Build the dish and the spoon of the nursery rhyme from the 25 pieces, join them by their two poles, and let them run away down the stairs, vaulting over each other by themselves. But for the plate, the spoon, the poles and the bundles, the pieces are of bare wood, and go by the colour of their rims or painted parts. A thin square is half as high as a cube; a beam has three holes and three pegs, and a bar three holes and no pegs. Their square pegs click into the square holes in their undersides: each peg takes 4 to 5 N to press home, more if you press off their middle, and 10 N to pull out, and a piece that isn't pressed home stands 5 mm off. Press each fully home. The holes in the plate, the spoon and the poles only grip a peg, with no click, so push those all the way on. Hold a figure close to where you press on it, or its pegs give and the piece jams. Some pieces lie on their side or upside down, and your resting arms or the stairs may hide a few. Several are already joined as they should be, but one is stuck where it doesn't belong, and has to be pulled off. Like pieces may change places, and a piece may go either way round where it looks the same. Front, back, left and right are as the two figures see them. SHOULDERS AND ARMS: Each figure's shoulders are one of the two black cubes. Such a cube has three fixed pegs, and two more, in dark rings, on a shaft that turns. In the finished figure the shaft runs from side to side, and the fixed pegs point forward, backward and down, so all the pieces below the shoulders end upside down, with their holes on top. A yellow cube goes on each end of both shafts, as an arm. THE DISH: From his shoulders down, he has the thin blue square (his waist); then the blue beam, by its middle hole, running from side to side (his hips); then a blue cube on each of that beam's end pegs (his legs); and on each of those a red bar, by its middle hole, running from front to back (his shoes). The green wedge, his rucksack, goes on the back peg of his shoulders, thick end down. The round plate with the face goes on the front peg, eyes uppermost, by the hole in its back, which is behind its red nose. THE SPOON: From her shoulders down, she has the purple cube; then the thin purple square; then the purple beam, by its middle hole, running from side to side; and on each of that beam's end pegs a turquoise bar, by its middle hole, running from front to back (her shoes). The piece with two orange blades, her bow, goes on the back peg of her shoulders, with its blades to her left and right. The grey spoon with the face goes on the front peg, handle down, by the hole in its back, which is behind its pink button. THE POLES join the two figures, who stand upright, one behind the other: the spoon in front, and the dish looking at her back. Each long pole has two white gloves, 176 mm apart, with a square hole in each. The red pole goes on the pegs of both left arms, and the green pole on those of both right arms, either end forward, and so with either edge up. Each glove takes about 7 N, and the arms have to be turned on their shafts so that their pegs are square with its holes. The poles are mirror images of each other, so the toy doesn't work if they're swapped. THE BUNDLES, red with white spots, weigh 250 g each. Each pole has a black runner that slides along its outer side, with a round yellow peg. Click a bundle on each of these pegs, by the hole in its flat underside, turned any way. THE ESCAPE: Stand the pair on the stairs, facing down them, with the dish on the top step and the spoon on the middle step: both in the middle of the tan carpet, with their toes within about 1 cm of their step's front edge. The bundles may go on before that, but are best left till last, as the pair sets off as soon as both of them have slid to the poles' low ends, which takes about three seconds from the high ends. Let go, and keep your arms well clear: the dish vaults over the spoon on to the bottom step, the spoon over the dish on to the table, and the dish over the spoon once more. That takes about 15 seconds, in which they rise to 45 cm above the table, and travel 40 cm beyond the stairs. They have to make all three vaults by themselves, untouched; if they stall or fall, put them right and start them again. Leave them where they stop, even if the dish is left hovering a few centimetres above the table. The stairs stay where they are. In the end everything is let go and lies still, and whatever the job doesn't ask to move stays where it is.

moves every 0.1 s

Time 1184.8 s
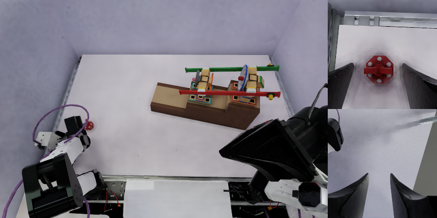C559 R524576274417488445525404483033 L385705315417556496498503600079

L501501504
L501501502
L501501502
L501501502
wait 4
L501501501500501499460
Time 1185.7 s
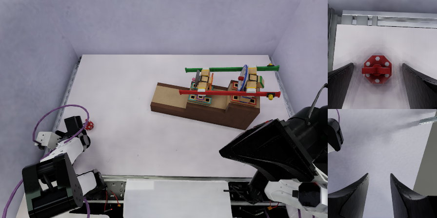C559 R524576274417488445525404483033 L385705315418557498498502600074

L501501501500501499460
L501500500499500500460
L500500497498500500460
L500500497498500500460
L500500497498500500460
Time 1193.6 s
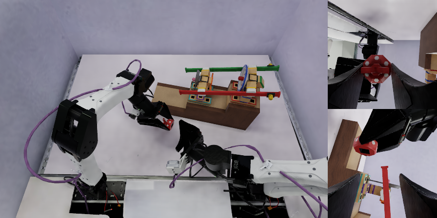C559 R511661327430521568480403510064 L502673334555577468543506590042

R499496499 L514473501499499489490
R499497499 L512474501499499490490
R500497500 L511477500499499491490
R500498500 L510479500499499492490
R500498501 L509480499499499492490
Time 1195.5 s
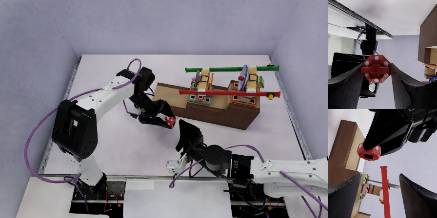C559 R510660327430520568481402510064 L504670335559574468543505590042

L506484499500499494490
L503489499500499496490
L501492499
L501493498
L500493498
L500493498
L500494498
L500494498
L500494498
L500494498
L500493498
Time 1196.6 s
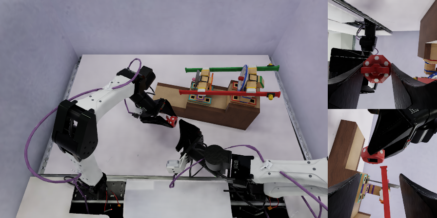C559 R510660327430520568481402510064 L505668335561572467542505590042

L500494498
L500494498
L500495498
L499496498
L499496498
L499496498
L499496498
L499496498
L499496498
L499497499
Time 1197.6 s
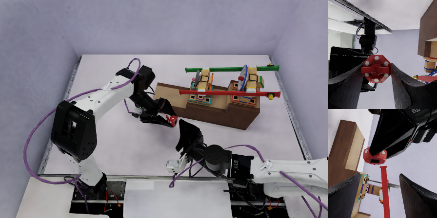C559 R510660327430520568481402510064 L505667334562572468542504591042

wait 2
L500502499
L499502499
L499502500
L500502499
L499502499
L499502499
L499502499
L499502499
L500502499
L500502499
L499502500
L499502500
L500502500
L500502499
L500502500
L500502500
L500502500
L499502499
L499502500
L500502499
L500502500
L499502499
L499502499
L500502499
L500502500
L499502500
L499502499
R497503503500499502516 L500502499
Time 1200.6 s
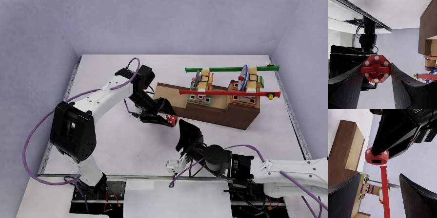C559 R510660327430520568482402510066 L505666334563571469542503591042

R493506506500499503516 L500502499
R492507505500498503512 L500502499
R493508504 L499502499
R491506505 L499502500
R489506507 L500502500
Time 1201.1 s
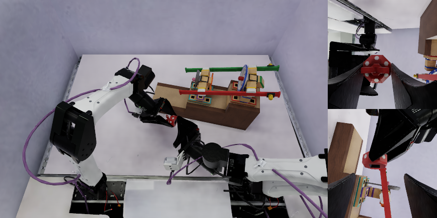C559 R508660330430517569485402510079 L505666334563571469542503591042

R490508506 L500502499
R488505506 L500502499
R488499505 L499502500
R488498506 L499502500
R490499505 L500502499
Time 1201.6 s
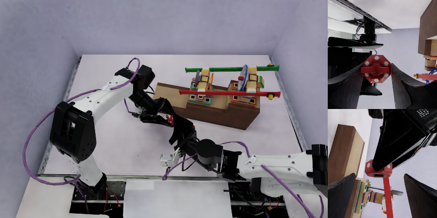C559 R505662333430518569484402510079 L505666334563571469542503591042

R491500504 L500502500
R490501504 L499502500
R491501504 L500502499
R492502504 L500502499
R493501503 L499502499
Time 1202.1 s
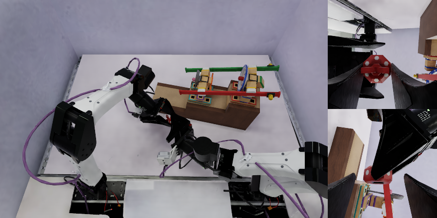C559 R503663335430518569485402511079 L505666334563571469542503591042

R494500502 L499502500
R495500501 L500502499
R496500500 L499502500
R497501500 L500502499
R498502500 L499502500
R498502500 L499502500
R498502500 L500502499
R498502500 L500502500
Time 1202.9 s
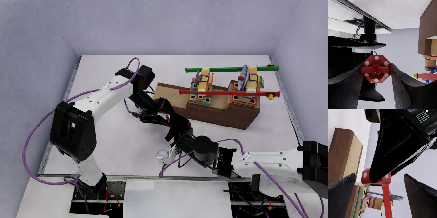C559 R502662335429518569485402510079 L505666334563571469542503591042

R498502499 L499502500
R498502499 L499502500
R498502499 L500502499
R498502499 L500502499
R498502499 L499502500
R498502499 L500502499
R498502499 L499502500
R498502499 L499502500
L499502500
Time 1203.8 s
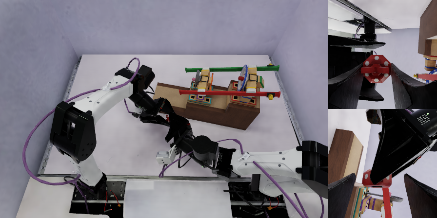C559 R502663335429518568484402510079 L505666334563571469542503591042

L500502499
L500502499
L499502500
R501500500500500500460 L500502499
R501500500500500500460 L499502499
R501500500500500500460 L499502500
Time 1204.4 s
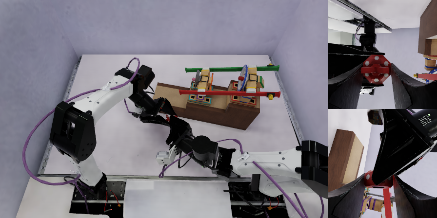C559 R502663335429519568484402510042 L505666334563571469542503591042

R500499501500500500460 L499503499
R500499501500500500460 L500503499
R500499500500500500460 L499503499
L499503500
L499503499
L499503499
L499503499
L499503500
L499503500
L500503499
L499503499
L499503499
L499503499
L499503499
L500503499
L499503499
L499503500499500501540
L499502499499500501540
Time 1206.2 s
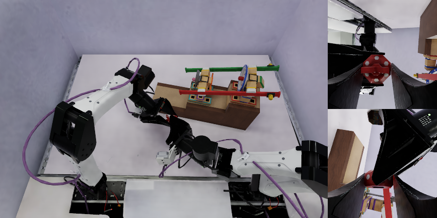C559 R502664335429520567483402510042 L506666334563570468542503591060

L499502500499500501538
R500495501 L498505501
R500492502502501504490 L498506501501500503500
R500492501502501504490 L497507502501500504500
R500492501502501504490 L497507502501500504500
R499492501502501504490 L497507502501500504500
R499492501502501504490 L497507502501500504500
R499492501502501504490 L495505503501500504500
R500492501502501504490 L493503504501500504500
R500492501501501504490 L488497507501500504500
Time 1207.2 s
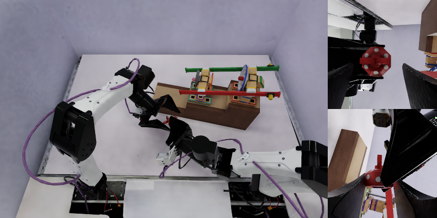C559 R502665335429522566481403511042 L506665334565569467542503590081

R500492501501501504490 L485492508501501504500
R500492501501501504490 L476484514502501504500
R500492501502501503490 L469481516502501505500
R500492501502501503490 L460489517502504507500
R500492501502501503490 L454500516502506509500
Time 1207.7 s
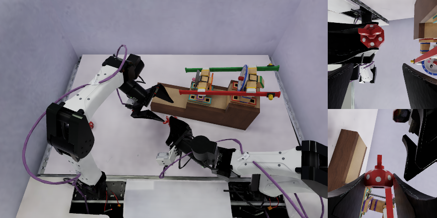C559 R502665335428522566481402511042 L498654340567569472541497591081

R500492501501501504490 L457511513501508510500
R500492501501501504490 L455524510502511512500
R500493501501501503490 L455531507503514513500
R500493501501501503490 L454535507505515513500
R500493501502501503490 L451539507505516514500
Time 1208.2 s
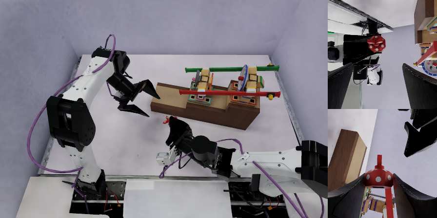C559 R502665335428522566481402511042 L485658346561574471549494587081

R500493501502501503490 L450541506506518514500
R500493501501501503490 L451540505506519513500
R500493501501501503490 L449541504505520513500
R500493501501501503490 L448540503505520513500
R500494501501501503490 L447538502504520513500
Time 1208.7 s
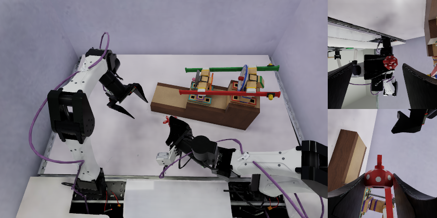C559 R502665335428521567481402511042 L471668349551580470562490577081

R500494501501501503490 L445536502504521513500
R500494501501501503490 L444535501504522513500
R500493501501501503490 L444533501503522512500
R500494501501501503490 L442531500502523512500
R500494501501501503490 L441529500502523512500
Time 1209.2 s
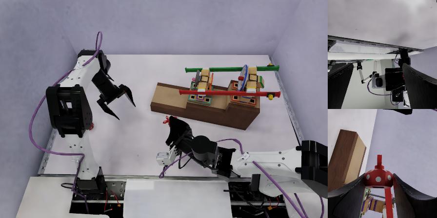C559 R501665335428521567482402511042 L455677352540586469576487563081

R500494501501501503490 L441527499502522512500
R500495501 L440525498501523512500
R500495501 L438523499501523512500
R500496501 L438523501500523512500
R500496501 L437522499499523512500
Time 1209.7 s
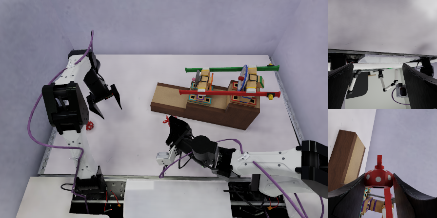C559 R501664335428520567482402510042 L439683355528591470588488546081

R500496501 L436520499499523512500
R500496501 L437519498499523511500
R500496501 L436518499499523511500
R500496501 L438518499499522511500
R500497501 L441517500499521510500
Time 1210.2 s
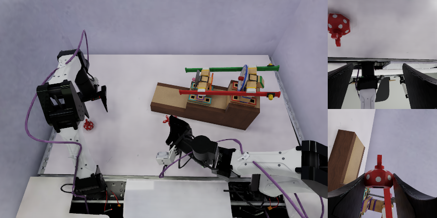C559 R501664335428519567483402510042 L421687356517594470596491528081

R500498500 L450516500498518510500
L456517499498516509500
L462518498497514509500
L466519498497512508500
L469519496496510508500
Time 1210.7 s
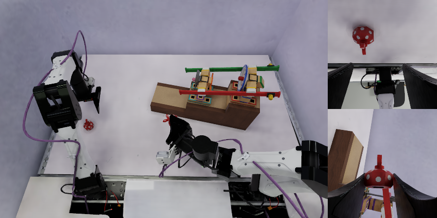C559 R502663335429518568484402510042 L412689358510596473599494515081

L472520495495508507500
L476518493494507507500
L480519491493506506500
L482521489492505506500
L483522489492504506500
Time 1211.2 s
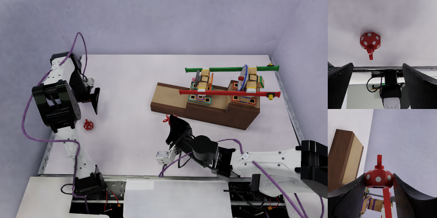C559 R502663335429518568484402510042 L409692358508596474599494511081

L484521489492503506500
L484518490493503506500
L484515491493503506500
L484513491493503506500
L484512492493503506500
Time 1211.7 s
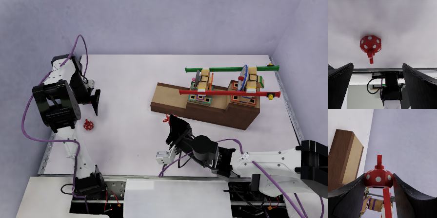C559 R502663335429518568484402510042 L409694358508596474599495511081

L484511491493503506500
L484511491493503506500
L484511491493503506500
L485511491493503506500
L485511491493503506500
L486510491493503505500
L488509492494503505500
L489508493494502504500
L489508493494502504500
L489508493494502504500
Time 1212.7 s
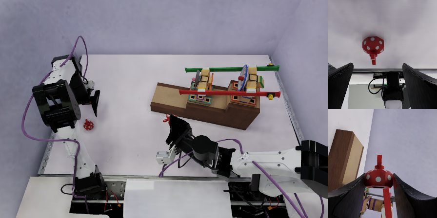C559 R502663335429518568484402510042 L408695358507596473599496510081

L489508493494502504500
L489507493494502505500
L489507493495502505500
L490507493495502505500
L490507493495502504500
L490506494495502504500
L490506494495502504500
L490506494495502504500
L489506494495502505500
L489506494495502505500
L489506494495502505500
L490506494495502504500
L490506494495502504500
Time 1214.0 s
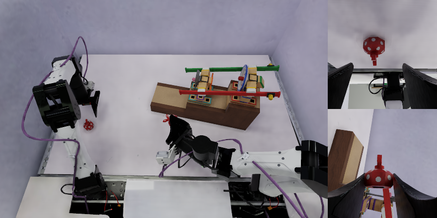C559 R502663335429518568484402510042 L408695357506596472599496510081

L491505494495502504500
L492504495496502503500
L492504495496502503500
L493504495496502503500
L493504495496502503500
L493504495496501503500
L493504495496501503500
L493504495496501503500
L493504495496501503500
L493504495496501503500
L493504495496501503500
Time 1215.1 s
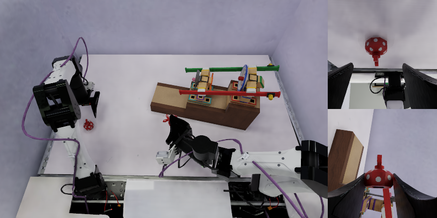C559 R502663335429518568484402510042 L407696357505595470600498509081

L494503496497501502500
L496502497
L498500498
hold
hold
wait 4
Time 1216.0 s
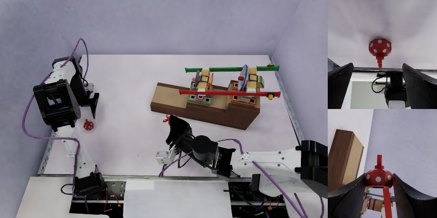C559 R502663335429518568484402510042 L405697356503595468600500508081

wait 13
L502502495
L505505491500498500500
L504506492
L501502500504498502500
L499502507507498503500
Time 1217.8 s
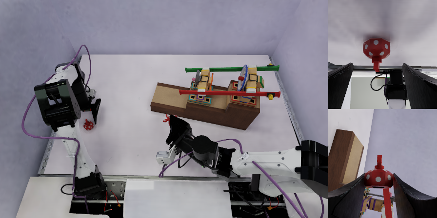C559 R502663335429518568484402510042 L407701351505592462600498508081

L498505507508498503500
L498504506507498503500
L498504507508498503500
L497503509508498503500
L497503508508498503500
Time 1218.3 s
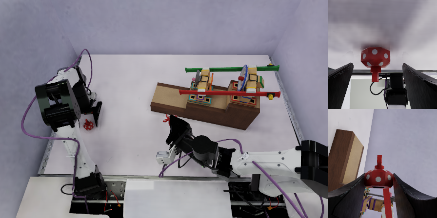C559 R502663335429518568484402510042 L407705349505592462600498508081

L497501509508498503500
L497501508508498503500
L497501508507499503500
L497499508507499503500
L497499509507498503500
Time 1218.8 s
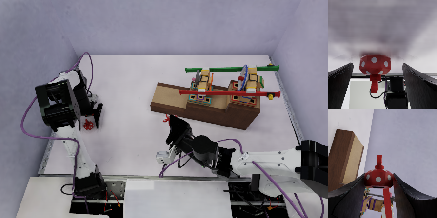C559 R502663335429518568484402510042 L407708348505593462600498509081

L497499509507498502500
L497497509507498502500
L497496509507499502500
L497495509507499502500
L498495509506499502500
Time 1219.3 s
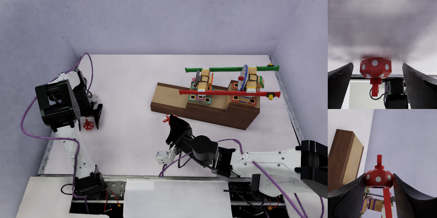C559 R502663335429518568484402510042 L407708348505593463600499509081

L498495509506499502500
L498495509506499502500
L498495509506499502500
L498495509506499502500
L498495509506499502500
L498495509506499502500
L498495509506499502500
L499495507505499502500
L499497504503499501500
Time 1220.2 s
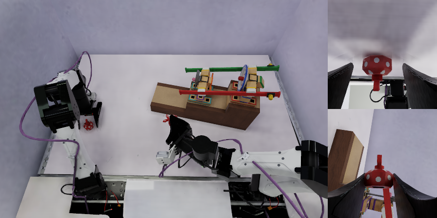C559 R502663335429518568484402510042 L407707350503595468600500509081

hold
hold
hold
hold
L501500500500499500460
L501500500500499500460
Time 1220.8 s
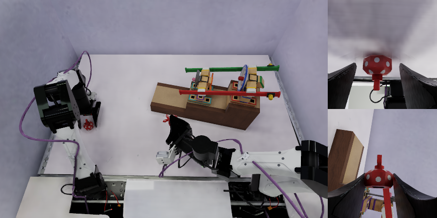C559 R502663335429518568484402510042 L407707351503595468600500509057

L500500500500499500460
L500500500500500500460
L500500500500500500460
L500500500500500500460
L500500500500500500460
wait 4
R502496504500501501490 L500496500
R503492508499502503490 L500493500
R507483516497504507490 L503485501501499500490
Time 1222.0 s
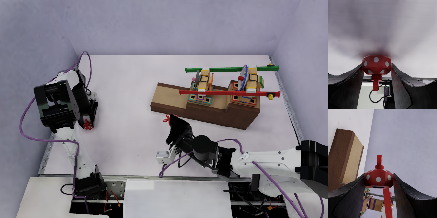C559 R502663336429518568485402510042 L407707350503595468600500509042

R510474523496506511490 L505476502502499500490
R516460531495509517490 L522465508508496500490
R518447535495510522490 L538456513513494500490
R518440533496509524490 L550455513515492499490
R518441529496507523490 L557462510514492496490
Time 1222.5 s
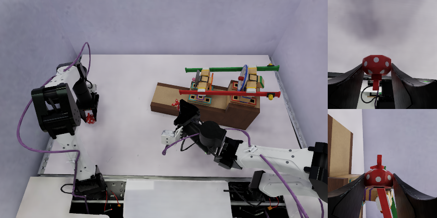C559 R511653348438510578505401516042 L414696355501598482599501514042

R516450524496505520490 L553474506512491494490
R517455521496504518490 L549483505511491493490
R519456520497504517490 L548485507512491493490
R520456518498504517490 L548483509514492493490
R523452517499504518490 L551481511515493492490
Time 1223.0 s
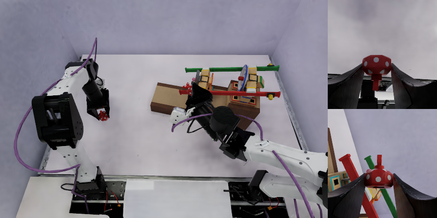C559 R521641358446501584526405517042 L431689354506600496598495521042

R524449516500504518490 L552481512516493491490
R524450515500503518490 L551482511515493491490
R526450513500503518490 L551483511515493490490
R527451511500503518490 L552483511515493489490
R528452509500503517490 L551483511516493488490
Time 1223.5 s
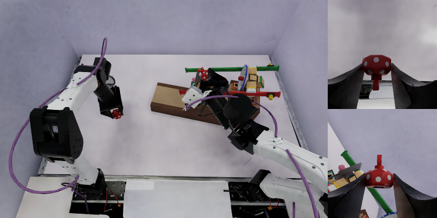C559 R533628364456491589545412513042 L447684354513599512595485526042

R529452507501503517490 L552482511516494488490
R531452506502503517490 L553481512516495487490
R531454504502502516490 L554481514516495487490
R532455503502502516490 L555481514517495486490
R533455501502502516490 L555480513517495485490
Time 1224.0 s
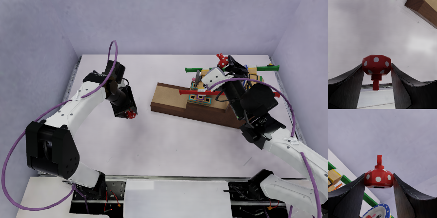C559 R547616368467483593561421507042 L464680352521594526592472527042

R532455499502502516490 L554479514517495485490
R533456497502502516490 L554476515517495485490
R534457495502502516490 L554474517518495484490
R534459494502502516490 L553474517518495485490
R536462492502502516490 L552472517518494484490
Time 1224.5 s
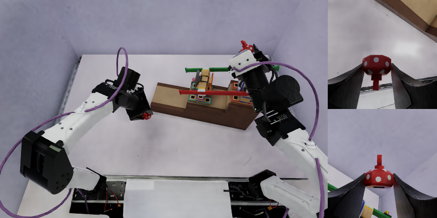C559 R562605369480475595575434498042 L480676349531587537587458526042

R536464491501502516490 L553470517518494483490
R536466490501502515490 L553468517518494482490
R536470490500503516490 L554465517519494481490
R536474490499503516490 L555462516519494480490
R533478490498503516490 L554460516519494479490
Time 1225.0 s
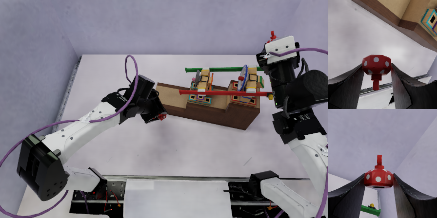C559 R579597367496472596585449489042 L496671347540578548579444524042

R532485491497503516490 L555457516518493478490
R530489492496503516490 L555454515518493477490
R527493493495502515490 L553452515517493477490
R526497495494503516490 L554451513517494476490
R524499496494502516490 L554450512516493475490
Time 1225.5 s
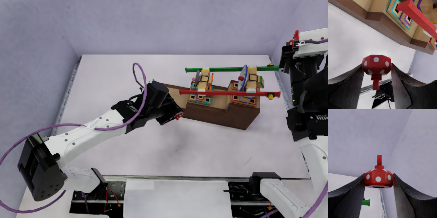C559 R593596365511477597591464481042 L511664345550565557568430521042

R521502498494502516490 L554451512516493475490
R520507500494502516490 L555452511515493475490
R519510502493502517490 L556453511514493475490
R517510503494502516490 L555454511513493475490
R517510503494502517490 L556450510513492474490
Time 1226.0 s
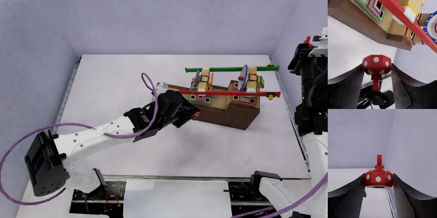C559 R604603365523489597595480475042 L526659342556552564555419518042

R515509503495502517490 L558444510514492472490
R508502501498500513490 L547444512513493475490
R507501502499500513490 L546439512513493474490
R506502503499499514490 L547436511513492472490
R504498502500499511490 L541440511512493474490
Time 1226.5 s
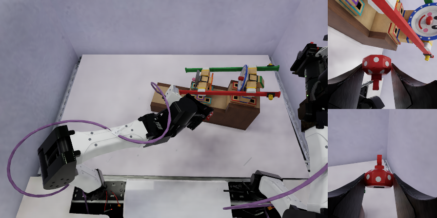C559 R610609367529498596596494471042 L538655341559542570543411516042

R506501504499500512490 L547442506512494473490
R504501504499500513490 L545443504511494474490
R503497503501499511490 L540444506511493475490
R504497503501499511490 L539444504510494475490
R501495502502499510490 L535446504509494476490
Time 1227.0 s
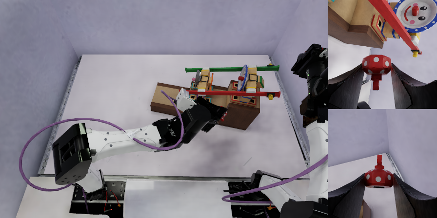C559 R613614369531505595595506468042 L549651339560532573533407514042

R500495503502498509490 L533448505509493476490
R499495503502498508490 L532450503508494477490
R499494503502498507490 L528453503508495478490
R499494502502498506490 L525454503507496479490
R498493502502498506490 L523453504507496480490
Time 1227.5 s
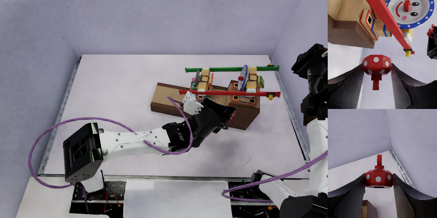C559 R614616370532507595594514468042 L555649338559526577526404512042

R499493501502498505490 L523453503507496480490
R499493502502499505490 L523454501506496480490
R499493501501499504490 L522456501506497480490
R498492501501498503490 L518458502506497482490
R498491500502498502490 L516459503506498483490
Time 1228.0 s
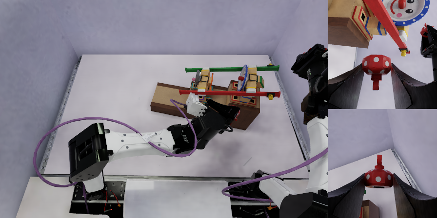C559 R615618371532509594593518467042 L558648337558522578522403512042

R498489499502498502490 L514459503505498484490
R497488499502498501490 L514459502505499484490
R497488499 L514459502505499484490
R497488499 L514461502505499485490
R497488499 L514461502505499485490
R497488499 L514461502505499485490
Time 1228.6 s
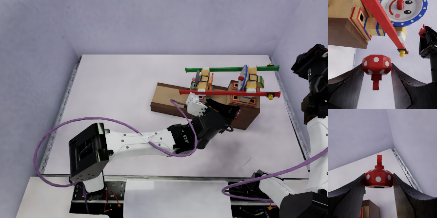C559 R615618371531509594593518467042 L558647338558522579521403512042

R497488499 L514461502505499485490
R497488499 L514462502505499485490
R498491499 L512464501505499485490
R499495500 L508470500504499487490
L505477501503499490490
